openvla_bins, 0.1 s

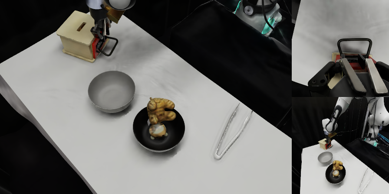R -166 -247 1068, 0 53 85, -34 80 -50, 36. Camera 842, 0 -55 -84

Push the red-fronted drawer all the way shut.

128 128 128 128 128 128 109
